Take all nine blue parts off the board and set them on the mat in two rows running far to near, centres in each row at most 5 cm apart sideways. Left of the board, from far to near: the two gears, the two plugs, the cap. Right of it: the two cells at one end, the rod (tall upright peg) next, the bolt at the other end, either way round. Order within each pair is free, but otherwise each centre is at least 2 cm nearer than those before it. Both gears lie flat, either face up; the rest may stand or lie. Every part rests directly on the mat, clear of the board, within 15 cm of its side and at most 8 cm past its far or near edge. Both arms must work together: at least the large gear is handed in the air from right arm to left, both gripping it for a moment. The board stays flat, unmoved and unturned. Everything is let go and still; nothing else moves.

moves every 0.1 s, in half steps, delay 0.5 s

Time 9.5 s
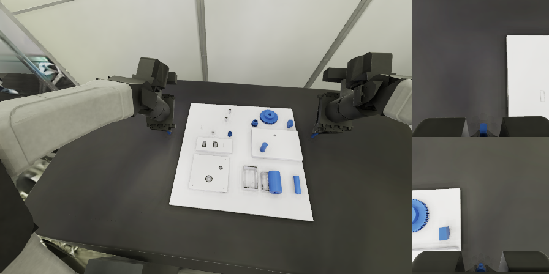C558 R579615327509587548598500481009 L461618334504588547600500492007

R505522483 L499504493
R505520483 L499500493
R505518483 L498500495
R505518483 L499500493
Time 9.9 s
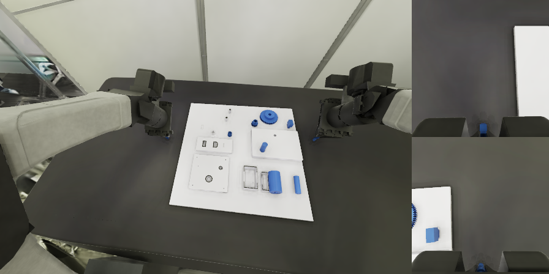C558 R581619327510586551598500480009 L459623333505587549600499491007

R505514485 L498500495
R505506493500500500520 L498498495500502500520
R504502495500500500520 L500494500503502499520
R502502495498500499518 L500494500503502499518
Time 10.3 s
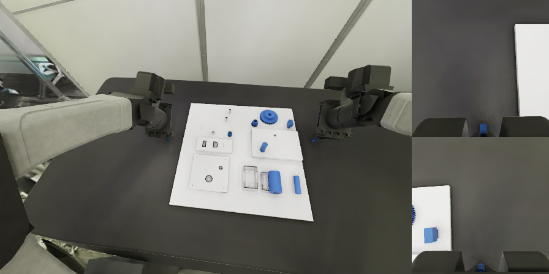C558 R581620326510586551598500480009 L459623333505587549600499491007

L500492500
R497496501 L499488502
R497496501 L500488504
R497496501 L500490504
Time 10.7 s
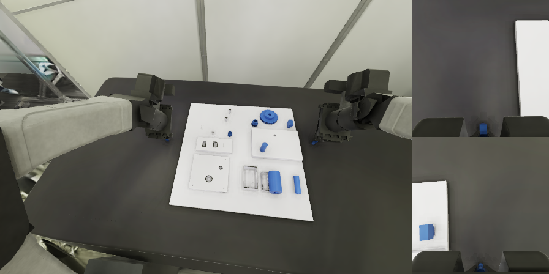C558 R581622325510586550598500479020 L459624332506587549599499490018

R497496501 L499496502
R496474498 L500470496
R496452494 L500442491
R492420488 L526416490503506499500
